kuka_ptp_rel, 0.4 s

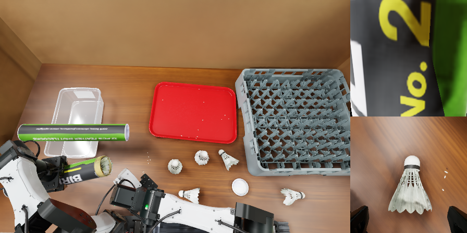R joints 77 112 82 -37 12 25, 128 190 101, 27 34 -90, 76 -64 -2, 74. L joints 54 90 69 -72 2 -48, 161 449 134, 0 -7 -100, 98 19 -2, 68. Camera 75 54 891, 41 0 -91, 3 -100 1

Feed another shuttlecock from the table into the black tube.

R: PTP_REL {A1 0.07, A2 0.07, A3 -0.12, A4 0.16, A5 0.16, A6 -0.10}
R: GRIP(73.7)
L: GRIP(27.5)
